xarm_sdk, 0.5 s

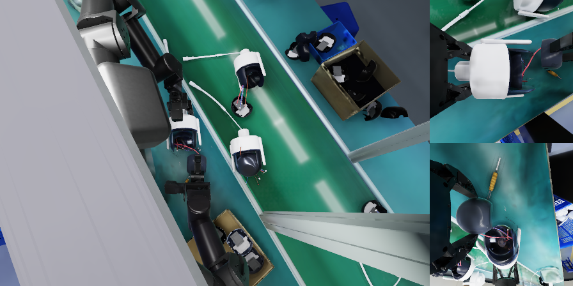R 153 -17 55, 11 60 -79, 25 75 61, 102. L 140 230 49, -4 -21 -98, -98 19 0, 61. Camera 183 -213 1206, 6 23 -97, 97 -26 0
right.set_servo_cartesian([153.5, -16.7, 54.9, 142.2, -3.8, 164.5])
right.set_gripper_position(838)
left.set_servo_cartesian([140.1, 229.6, 49.0, -179.9, -12.2, -100.8])
left.set_gripper_position(507)

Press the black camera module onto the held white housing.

right.set_servo_cartesian([130.0, -11.3, 66.8, 130.7, -4.4, 166.5])
right.set_gripper_position(500)
left.set_servo_cartesian([140.0, 229.5, 49.1, -180.0, -12.3, -100.9])
left.set_gripper_position(168)
